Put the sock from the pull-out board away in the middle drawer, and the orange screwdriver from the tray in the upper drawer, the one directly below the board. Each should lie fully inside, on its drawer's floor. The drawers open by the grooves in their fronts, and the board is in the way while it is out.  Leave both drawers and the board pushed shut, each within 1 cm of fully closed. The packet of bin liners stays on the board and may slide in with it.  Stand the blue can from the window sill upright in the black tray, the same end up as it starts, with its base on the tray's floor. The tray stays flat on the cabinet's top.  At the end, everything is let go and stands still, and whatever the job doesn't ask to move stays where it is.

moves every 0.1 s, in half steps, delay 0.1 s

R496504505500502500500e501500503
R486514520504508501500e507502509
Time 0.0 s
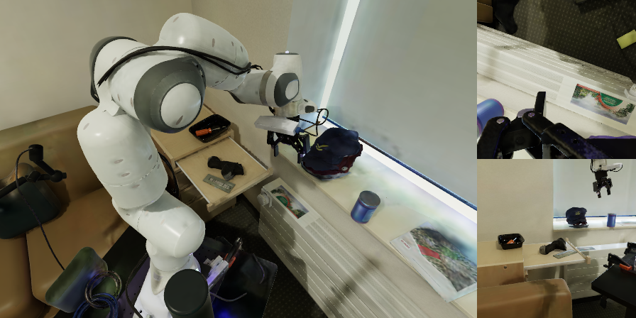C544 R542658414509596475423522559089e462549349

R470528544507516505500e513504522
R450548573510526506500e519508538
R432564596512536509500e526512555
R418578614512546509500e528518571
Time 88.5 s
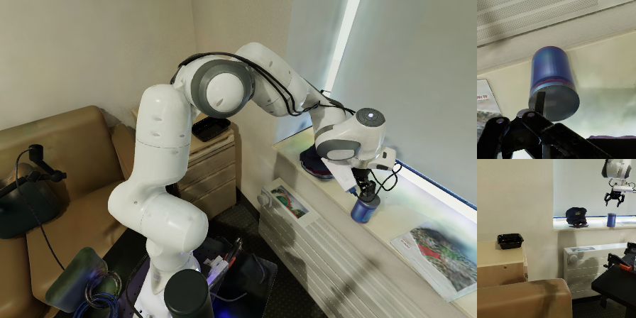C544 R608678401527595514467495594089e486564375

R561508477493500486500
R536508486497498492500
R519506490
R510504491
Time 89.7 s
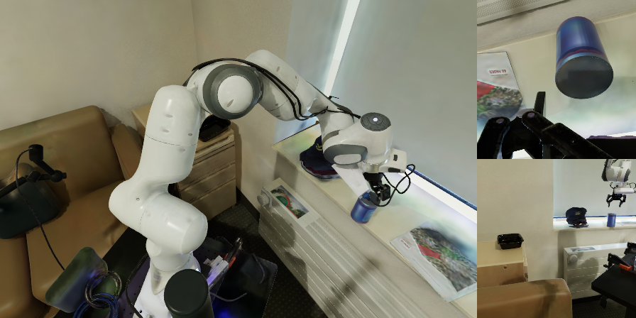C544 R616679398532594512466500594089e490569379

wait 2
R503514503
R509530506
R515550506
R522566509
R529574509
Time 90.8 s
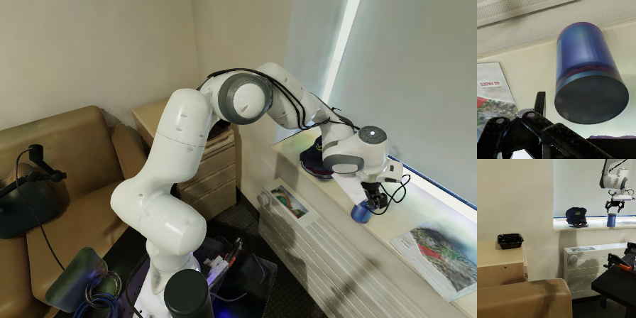C544 R619694399532594511467501594089e496578385

R528552511
R522534509
R516518508
R510506506
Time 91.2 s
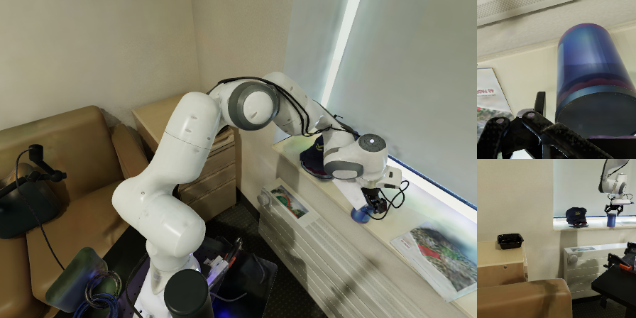C544 R622700400532594510467501594089e500583386

R509500506
R504500506
R505500504
R503500503502500501460
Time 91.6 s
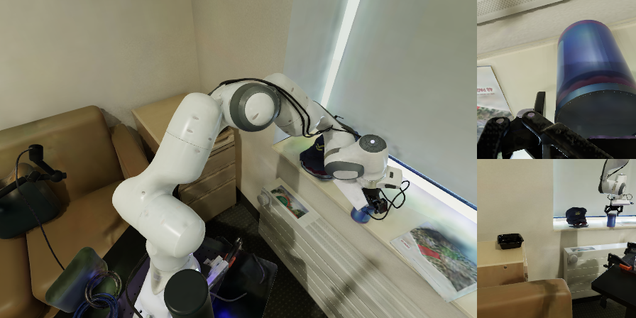C544 R623701400532594510467501594089e501583386

R501500503502500501460
R499498502500500500460
R497500501500500500460
R496500500500500500460
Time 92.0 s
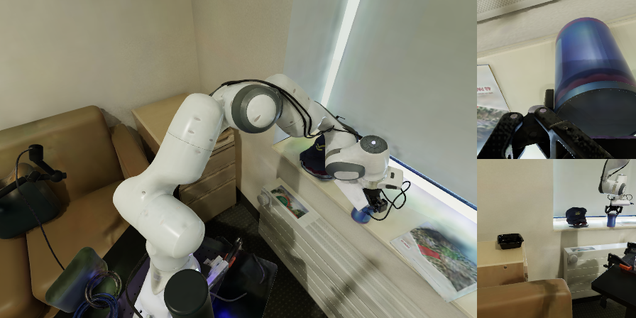C544 R624701401532594511467500594074e501584386

R496500500500500500460
R496500500500500500460
R496500499
R496500499
R494500498
R494500498
R494500498
R494500498
R494500498
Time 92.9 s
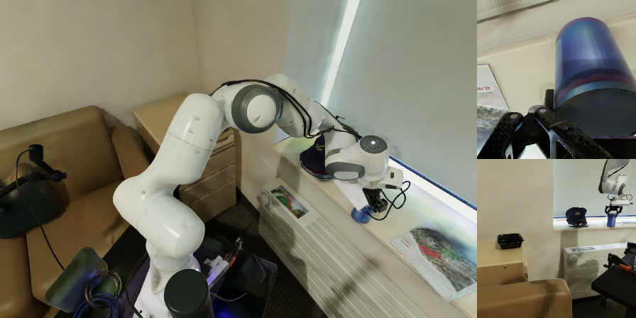C544 R624701401533594511467500594074e501584386

R494500498
R496500499
R496500499
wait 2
R491482496
R485464494
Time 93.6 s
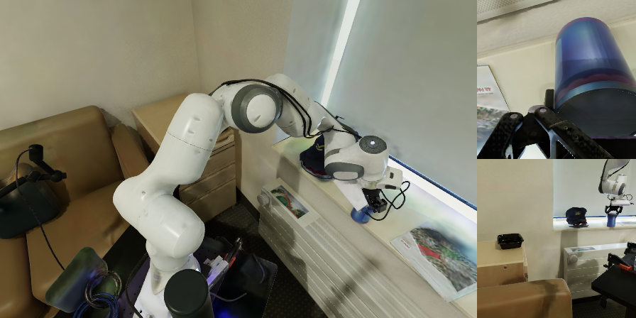C544 R623701400533594512467500594074e501582385

R462426498
R443390503
R406390536502492501490
R372408568503486503490
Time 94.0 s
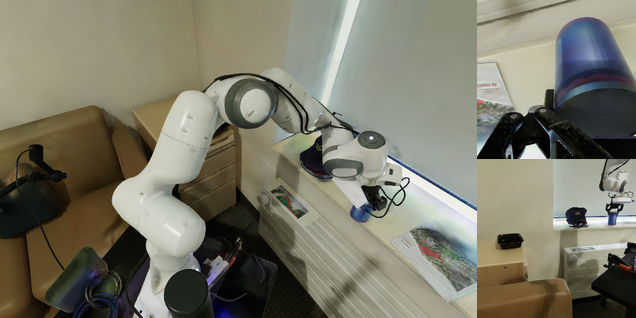C544 R619694400533594511465502594074e497578384

R349438593503482503490
R343460599503480503490
R348468597502480501490
R356470594501482498490
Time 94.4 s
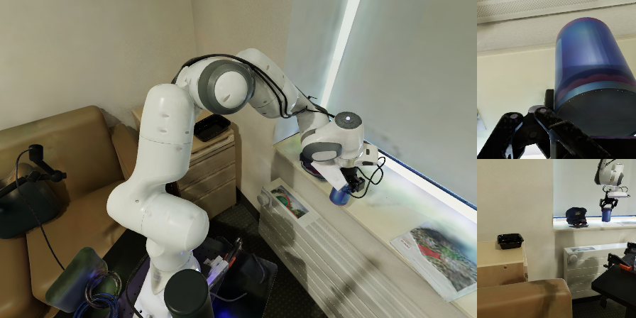C544 R595687416528595516452500587074e482566381

R363466590501482496490
R367464592503482497490
R371462593503482497490
R373462594503484497490
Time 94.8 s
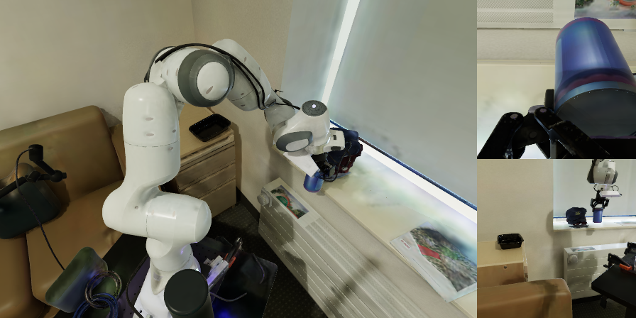C544 R572686432526595518440501580074e471560378

R376462595506484496490
R378464598506484496490
R381466601506484496490
R383466605505484498490
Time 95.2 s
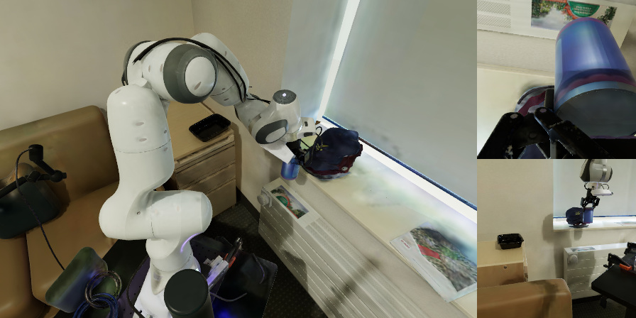C544 R550684447523595522430501571074e463556375

R390468609505484498490
R395470613505484498490
R400474617505484498490
R401476625505482498490
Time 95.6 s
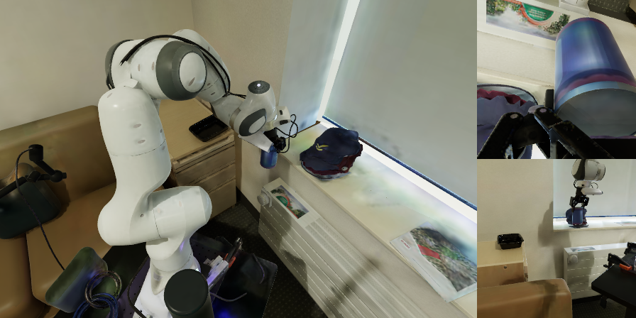C544 R532683461520595525422500563074e458555374

R404480634504482495490
R407484642504480495490
R412492648501480496490e463538567
R413500650500480496490
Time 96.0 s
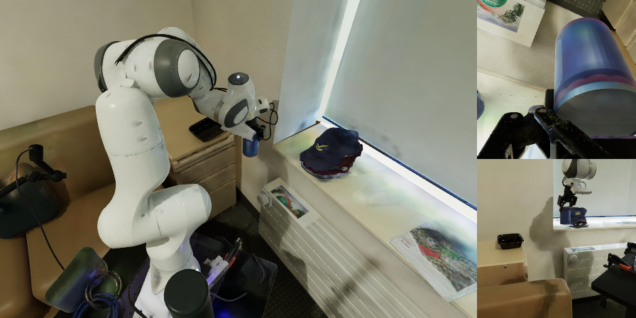C544 R512681478516594530414499550074e453557377

R417508656499480497490
R420512660499482497490
R425518664498480499490
R426520666498480499490
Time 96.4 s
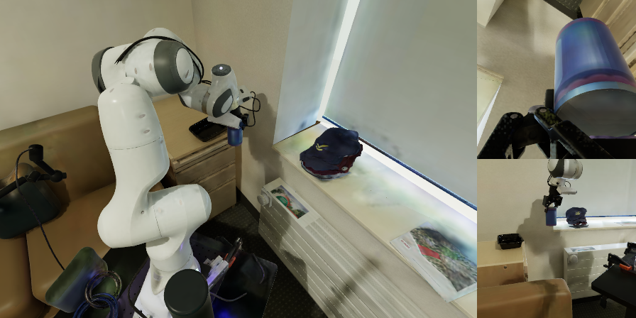C544 R494682497512594532407499537074e448562385

R424524670501478498490
R424526672501476498490
R419528672500474500490
R417528673500474500490
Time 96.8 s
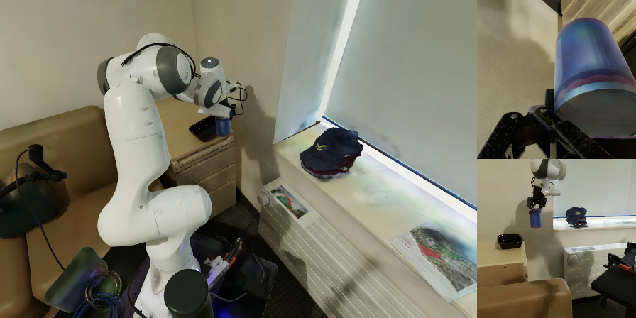C544 R479684517508594533403500524074e444571396

R416530675500474500490
R414532675500474500490
R433552652500480500490
R451572629500484500490
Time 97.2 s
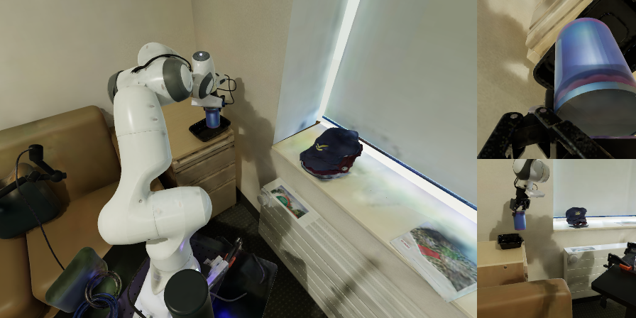C544 R465686537503594534401499510074e443583406

R477592596499490497490
R493602572
R498590553
R496572542
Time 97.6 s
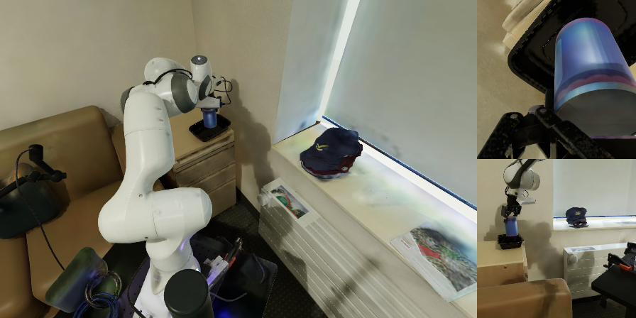C544 R461697548502594534400500505074e443598415

R493554534
R491542529
R490538524
R489540522
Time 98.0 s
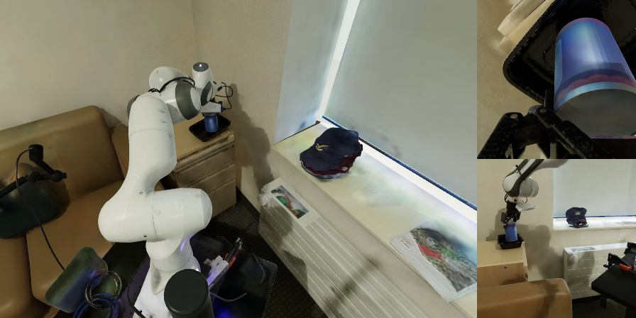C544 R462705550503594533400501504074e444606418

R490534520
R490526520
R492518520
R492512520
